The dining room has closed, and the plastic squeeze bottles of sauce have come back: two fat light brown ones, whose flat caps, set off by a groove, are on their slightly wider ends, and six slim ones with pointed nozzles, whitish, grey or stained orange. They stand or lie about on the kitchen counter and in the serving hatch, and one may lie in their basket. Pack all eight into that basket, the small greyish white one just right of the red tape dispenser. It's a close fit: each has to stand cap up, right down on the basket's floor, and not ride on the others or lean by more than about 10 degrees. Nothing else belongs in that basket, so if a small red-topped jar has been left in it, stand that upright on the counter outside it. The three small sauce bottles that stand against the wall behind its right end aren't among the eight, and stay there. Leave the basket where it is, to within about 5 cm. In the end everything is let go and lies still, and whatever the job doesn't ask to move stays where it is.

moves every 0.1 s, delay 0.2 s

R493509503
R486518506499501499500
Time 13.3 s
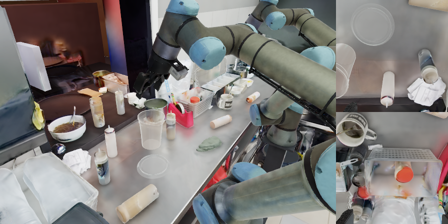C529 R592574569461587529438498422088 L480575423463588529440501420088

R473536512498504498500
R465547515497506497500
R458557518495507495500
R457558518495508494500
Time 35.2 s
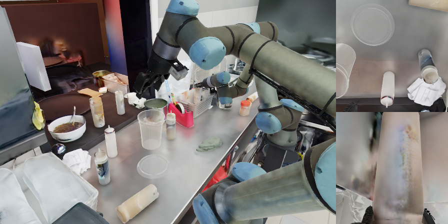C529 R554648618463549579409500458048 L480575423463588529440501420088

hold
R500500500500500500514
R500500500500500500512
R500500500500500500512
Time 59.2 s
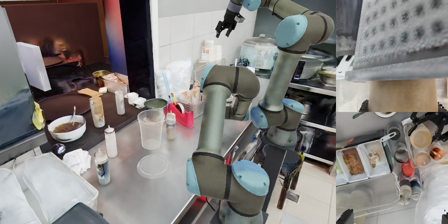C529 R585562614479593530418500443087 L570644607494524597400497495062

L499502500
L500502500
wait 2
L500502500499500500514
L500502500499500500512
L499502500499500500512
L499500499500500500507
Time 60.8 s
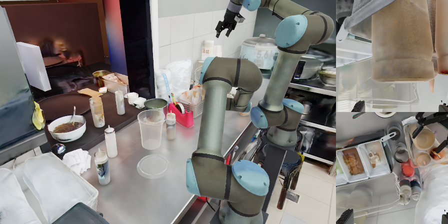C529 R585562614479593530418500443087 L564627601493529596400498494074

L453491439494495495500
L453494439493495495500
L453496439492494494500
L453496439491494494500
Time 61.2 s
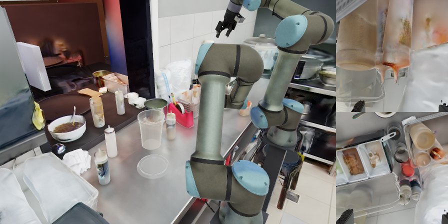C529 R585562614479593530418500443087 L550623582490536593401502488074

L453496439491493494500
L453497439491493494500
L453497438491492494505
L453497438490491494505
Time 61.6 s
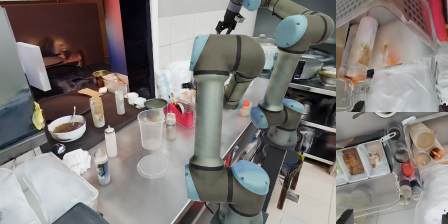C529 R585562614479593530418500443087 L533622560486547587402508480074

L452497438490491494506
L453497439490491493500
L453498438490490493500
L453497438490489494500
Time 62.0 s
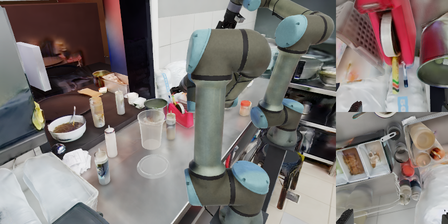C529 R585562614479593530418500443087 L515622537481559578406512468080

L453497438490489495500
L453498438490490495500
L453498438490489495500
L453498438490489495500
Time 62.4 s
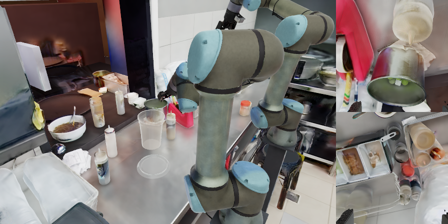C529 R585562614479593530418500443087 L495621512476572565413514452080

L453498438491489496500
L453498438491490496500
L453501438492490497505
L454502439492490497505
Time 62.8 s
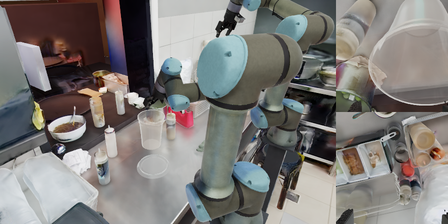C529 R585562614479593530418500443087 L480621492472580553420512441080

L454506439492490497506
L454507439492490497500
L453511439493491498500
L454513439494491498500
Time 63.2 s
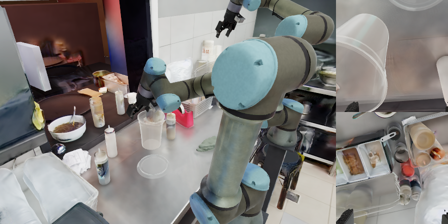C529 R585562614479593530418500443087 L463623470470586540429508430086

L454516440494493499500
L455517440495493499500
L456517443495495499500
L458516446497495499500
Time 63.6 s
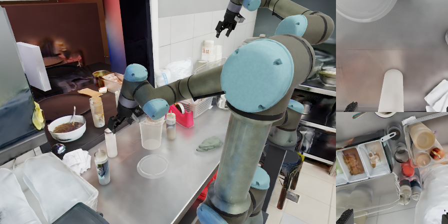C529 R585562614479593530418500443087 L446628447468590530437503422087

L468512459498497499500
L477509469
L489503486
L495501494
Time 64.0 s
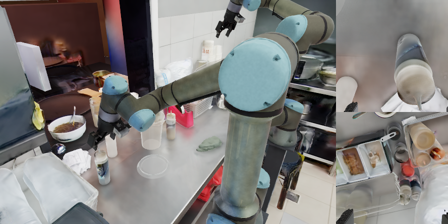C529 R585562614479593530418500443087 L431634429468591524441501419087

hold
hold
L499507499
L498515497499500501500
L497527498499500501493
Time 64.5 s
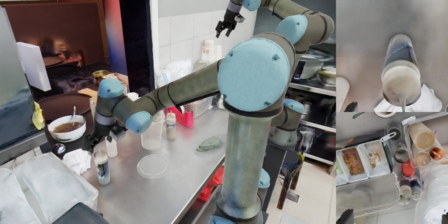C529 R585562614479593530418500443087 L430635427467591524441501419087

L497531499499500501493
L498528501500500500492
L499522501
L499512501
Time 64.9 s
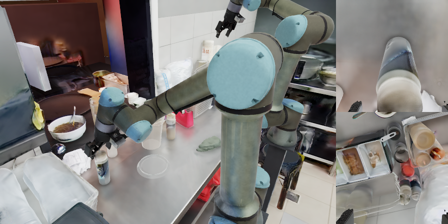C529 R585562614479593530418500443087 L429643427466591524442500419079

L500506500
hold
hold
L500501499500500500460
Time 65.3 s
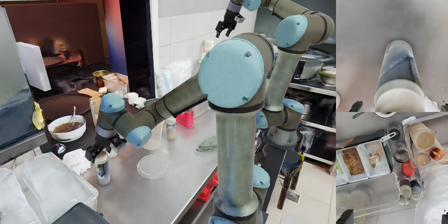C529 R585562614479593530418500443087 L428648427466591524442500419078

L500501499500500500460
L500500500500500500460
L500500500500500500460
L500500500500500500460
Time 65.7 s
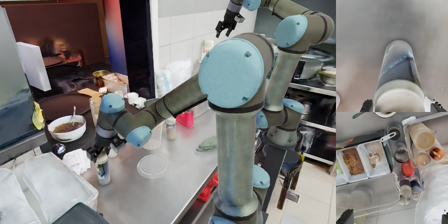C529 R585562614479593530418500443087 L428648427466591524442500419049

L500499500500500500460
L500487500500500500460
L500475500
L506456508500502500490
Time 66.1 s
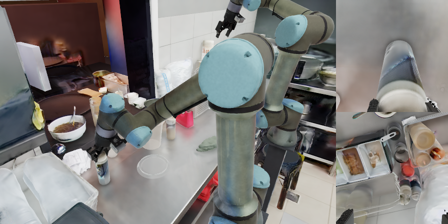C529 R585562614479593530418500443087 L428647427467591524442500419049

L512447516500503500490
L523441531499505500490
L529443538499506500490
L535445546499507500490
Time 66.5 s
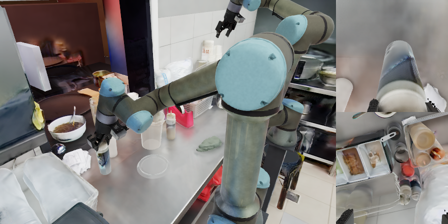C529 R585562614479593530418500443087 L431633430468592524439500420048

L536447546500506500490
L537449548500507500490
L538450548500509499490
L538451549499510499490
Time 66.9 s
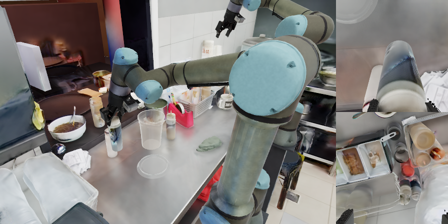C529 R585562614479593530418500443087 L446611448471592526433499426048

L539452550499511499490
L541458552499511500490
L543463554500512500490
L545473557500513500490
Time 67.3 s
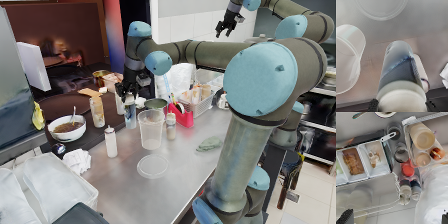C529 R585562614479593530418500443087 L460594467476593528423499436048

L546478559500514499490
L548489561500514499490
L548493561500513499490
L549501561500513500490
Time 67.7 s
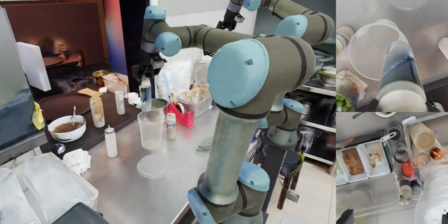C529 R585562614479593530418500443087 L477586488481593531413499450048

L548503562500513500490
L548506562501513500490
L548506562501513500490
L549506561501513500490
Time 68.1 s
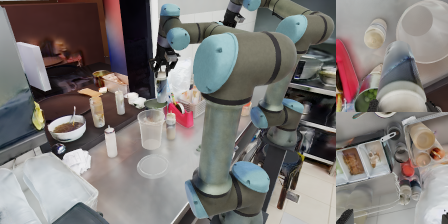C529 R585562614479593530418500443087 L493587507486593534407500463048

L549506561501512500490
L548506562501512500490
L548506562502511500490
L548506562502511500490
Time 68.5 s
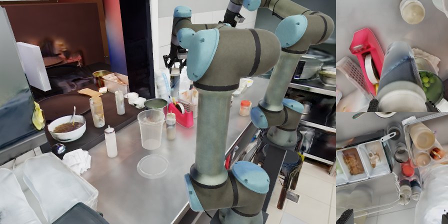C529 R585562614479593530418500443087 L511589529492593536402500479048

L549506561502510500490
L549507562501510500490
L549507562501509501490
L548507561501508501490
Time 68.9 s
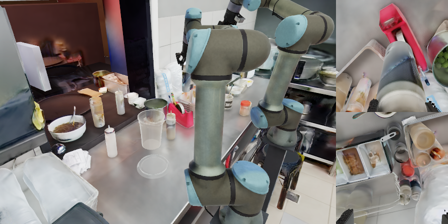C529 R585562614479593530418500443087 L529592552497592539400500492048

L548507561501507501490
L546507558501506500490
L544507556501504500490
L534505543
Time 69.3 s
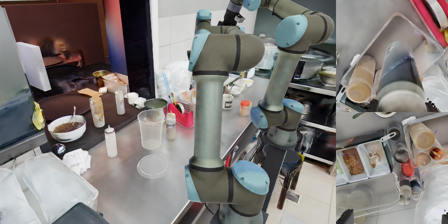C529 R585562614479593530418500443087 L547594574500592540400499502048

L525504532
L512502515
L505501507
hold
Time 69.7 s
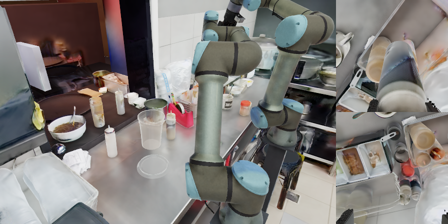C529 R585562614479593530418500443087 L559596589501591540400499505048

hold
L500510503
L500521505
L499532505
L499536503
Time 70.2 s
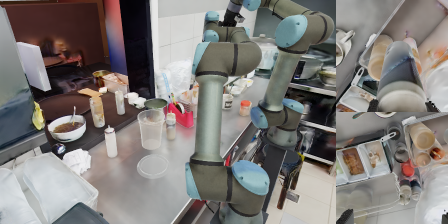C529 R585562614479593530418500443087 L559598590501591541400499505048

L499539501
L500539501
L500539501
L500538501
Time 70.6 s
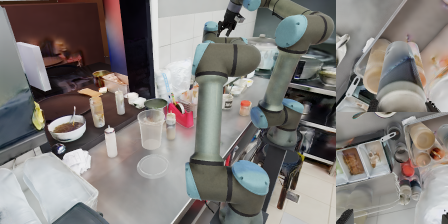C529 R585562614479593530418500443087 L559611591501591541400499505048

L501538501
L501538502
L502539502
L502539502
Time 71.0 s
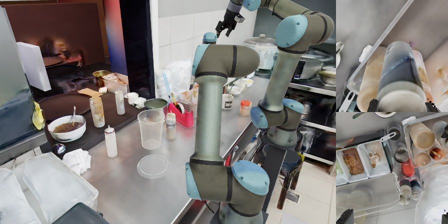C529 R585562614479593530418500443087 L559627591501591541400499505048

L502538502
L502538502
L501530501
L501523500
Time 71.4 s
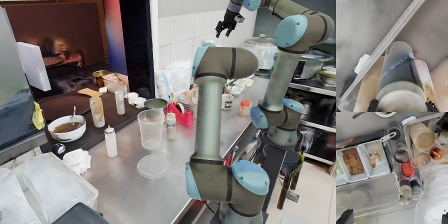C529 R585562614479593530418500443087 L560639592501591541400499505048

L500510500
L500505500
hold
hold
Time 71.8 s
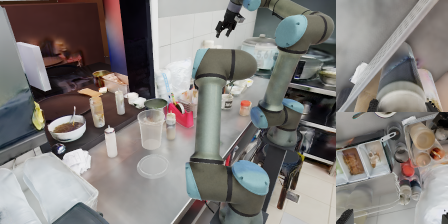C529 R585562614479593530418500443087 L560646592501591540400499505048

L500500500500500500514
L500501500500500500512
L500500500500500500512
L500500500500500500507
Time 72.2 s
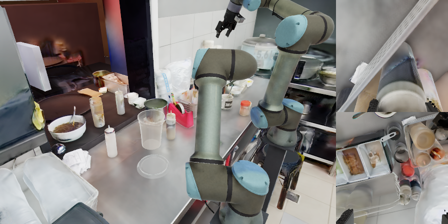C529 R585562614479593530418500443087 L560646592501591540400499505051

L500490500
L500479500
L499462499
L498453498
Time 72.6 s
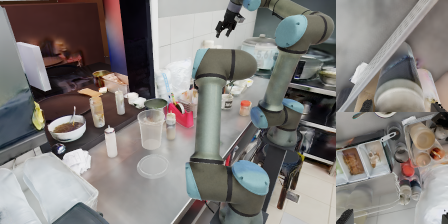C529 R585562614479593530418500443087 L560645592501592540400499505060

L483453484500498500500
L469457471500495500500
L454469456501493500500
L450479452501493500500
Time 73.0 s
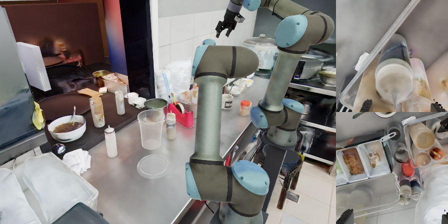C529 R585562614479593530418500443087 L555629587500592540400499502060

L446489448501492500505
L446492448500492500505
L446494447501491501507
L446495448501491501500
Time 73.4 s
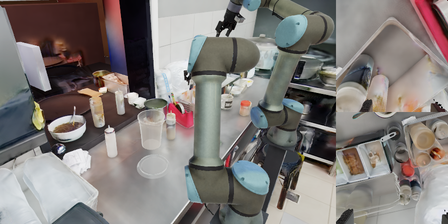C529 R585562614479593530418500443087 L538624571497592540400499494063

L446495448501490501505
L446495448501489500500
L446495448502488501506
L446495448502488501500
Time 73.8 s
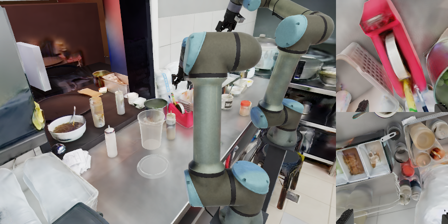C529 R585562614479593530418500443087 L516623550490591540402498480070

L445496448502489501506
L445496447502489500500
L446496447502489500505
L447496447502489501500
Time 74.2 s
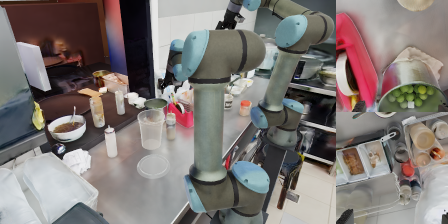C529 R585562614479593530418500443087 L498622533484590540405498467075

L446497448502489501505
L446499448502489501500
L446501448503490500505
L447504447503491501500
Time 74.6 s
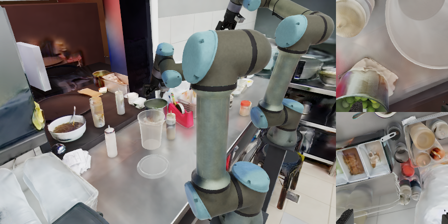C529 R585562614479593530418500443087 L475622512477589539412498453082

L446507447503491501500
L447509448502491501500
L447512449502492500500
L448516449502493500500
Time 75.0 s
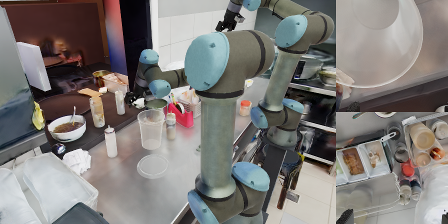C529 R585562614479593530418500443087 L455624493472588539418499442083

L450518451502495500500
L453518454501496501500
L464514465
L474511475
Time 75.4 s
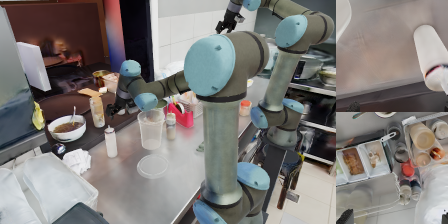C529 R585562614479593530418500443087 L437630475469587539423500437083

L488504489
L495501495
hold
hold
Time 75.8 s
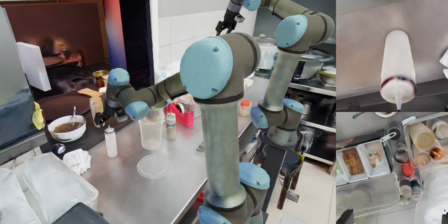C529 R585562614479593530418500443087 L430633468468587538423500436083

L498509503
L497519506501499500500
L495531507501499500492
L495534507500499500492
L496530505500500500490
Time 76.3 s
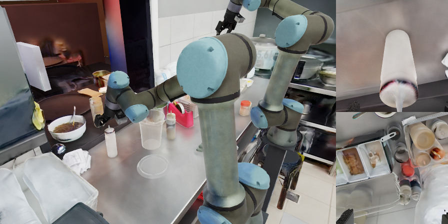C529 R585562614479593530418500443087 L429638470468586539424500435083

L497523505
L499512502
L499505501
hold
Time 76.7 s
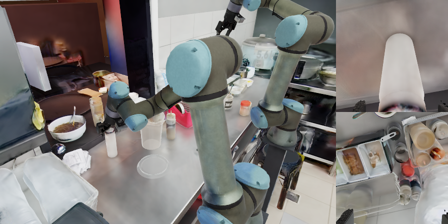C529 R585562614479593530418500443087 L428648472468586539424500435073

hold
hold
L500500500500500500460
L500500500500500500460
L500500500500500500460
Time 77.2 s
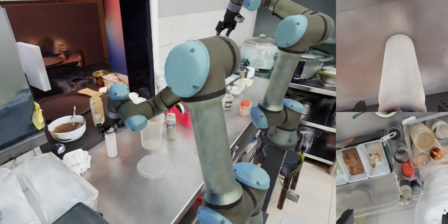C529 R585562614479593530418500443087 L428648472468586539424500435072

L500500500500500500460
L500500500500500500460
L500499500500500500460
L500488500500500500460
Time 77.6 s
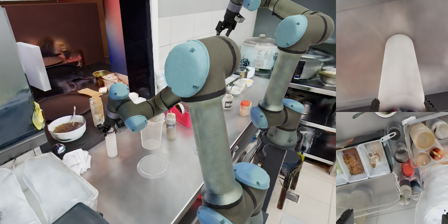C529 R585562614479593530418500443087 L428648472468586539424500435045

L500476500
L500453501500501500490
L501439501
L507428509499505500490
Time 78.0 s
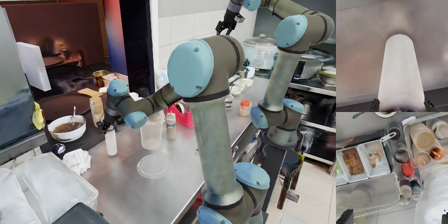C529 R585562614479593530418500443087 L428642472468587538424500435045

L514429516499507500490
L525434529499510499490
L531440534499510499490
L537447542499511500490
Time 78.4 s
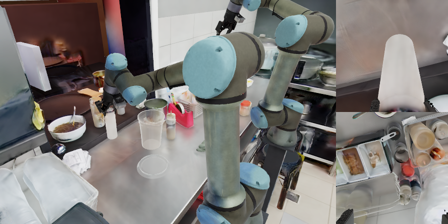C529 R585562614479593530418500443087 L431618476471587539420500440045

L538451544499510500490
L541457548499511500490
L543461549499512499490
L546468552499514500490
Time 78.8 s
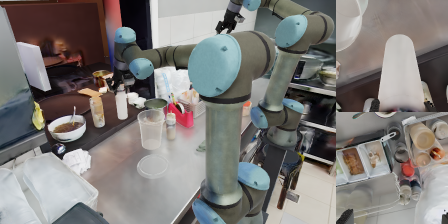C529 R585562614479593530418500443087 L444599490477588541413500452045

L547473554499514500490
L549482556500515500490
L549486556500515499490
L550495557500515499490
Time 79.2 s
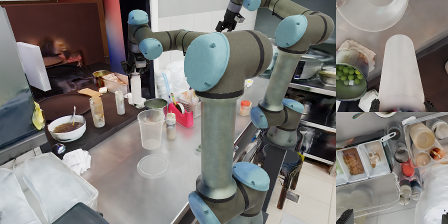C529 R585562614479593530418500443087 L464587512486589544405500469045

L550499558500514500490
L550505558501514500490
L550506557501514500490
L550508557501514500490
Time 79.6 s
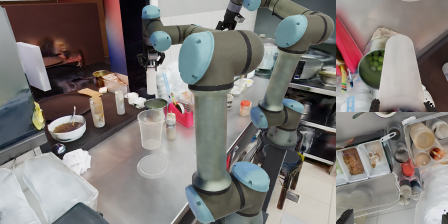C529 R585562614479593530418500443087 L482586533494589546401500487045

L550508557501513500490
L550508558502512500490
L550508558502512500490
L550508558502511500490
